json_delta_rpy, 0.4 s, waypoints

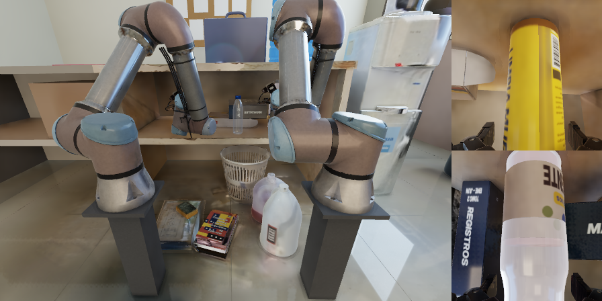R 706 -264 161, 97 -17 -20, 17 98 0, 88. L 705 269 114, 94 17 -31, -18 98 0, 87. Camera -461 3 333, 92 3 -38, 2 -100 -1

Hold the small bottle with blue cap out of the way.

{"right": {"position": {"x": -124.8, "y": 57.1, "z": -5.1}, "rotation": {"roll": 0.2, "pitch": 1.6, "yaw": 7.6}, "grip": 0.99}, "left": {"position": {"x": -115.5, "y": -17.8, "z": -17.7}, "rotation": {"roll": -0.1, "pitch": 1.8, "yaw": 1.2}, "grip": 1.00}}
